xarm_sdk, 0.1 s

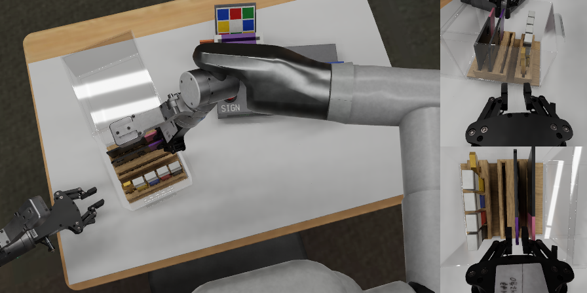R 398 75 87, -1 43 -90, 99 15 6, 13. L 324 235 66, 30 -89 -34, -95 -32 0, 22. Camera 116 32 1058, 24 -7 -97, -27 -96 0
right.set_servo_cartesian([397.8, 75.4, 87.2, 176.1, -25.5, 100.2])
right.set_gripper_position(154)
left.set_servo_cartesian([324.0, 234.9, 66.2, -180.0, -70.1, -71.1])
left.set_gripper_position(265)

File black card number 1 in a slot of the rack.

right.set_servo_cartesian([397.9, 74.6, 116.3, 176.0, -25.8, 100.3])
right.set_gripper_position(153)
left.set_servo_cartesian([323.9, 235.1, 65.9, -180.1, -70.1, -71.0])
left.set_gripper_position(272)
